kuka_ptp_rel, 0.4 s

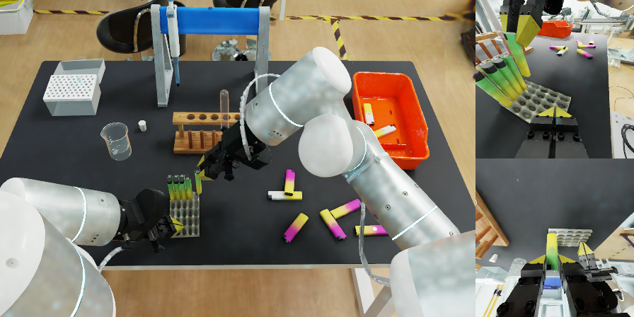R joints -34 76 -21 107 -110 11 -148, 648 82 98, -1 65 -76, -100 -4 -3, 21. L joints 80 76 68 117 61 96 -11, 550 138 20, 31 -64 -71, -90 -43 -1, 0. Camera 66 24 859, 63 -2 -78, -2 -100 1

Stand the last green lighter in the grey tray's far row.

R: PTP_REL {A1 0.50, A2 0.23, A3 -0.46, A4 -0.40, A5 -0.38, A6 0.53, A7 0.10}
R: GRIP(9.0)
